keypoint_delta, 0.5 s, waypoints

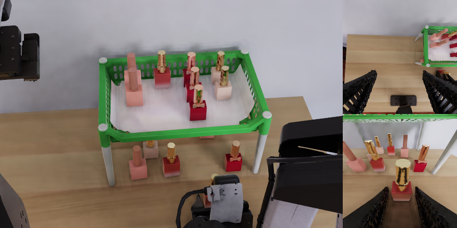R 79 719 481, -10 31 94, 99 0 10, 54. L -252 442 514, -2 88 47, 100 -2 9, 94. Camera 742, 0 71 70, 100 0 0

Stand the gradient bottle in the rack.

R507494502494538483502533489 L500500500
